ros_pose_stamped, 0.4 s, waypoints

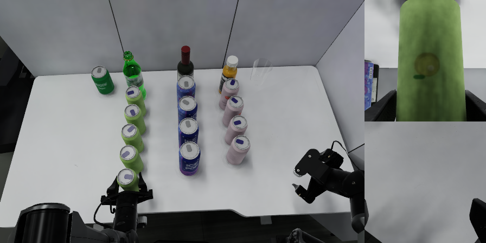R 198 -353 147, 43 5 -90, 70 -65 30, 99. L 203 173 95, 87 9 -48, -10 100 1, 62. Camera -3 11 870, 46 -1 -89, -2 -100 0
right_pose: {position: {x: 0.1976, y: -0.3534, z: 0.1469}, orientation: {x: 0.884, y: 0.412, z: 0.208, w: 0.071}}
right_gripper: {position: 0.0991}
left_pose: {position: {x: 0.2031, y: 0.1727, z: 0.0947}, orientation: {x: -0.038, y: 0.860, z: 0.031, w: 0.509}}
left_gripper: {position: 0.0625}

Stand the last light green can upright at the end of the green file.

right_pose: {position: {x: 0.1976, y: -0.3532, z: 0.1467}, orientation: {x: 0.884, y: 0.412, z: 0.207, w: 0.071}}
right_gripper: {position: 0.0994}
left_pose: {position: {x: 0.2019, y: 0.1728, z: 0.0909}, orientation: {x: -0.043, y: 0.863, z: 0.028, w: 0.502}}
left_gripper: {position: 0.0805}
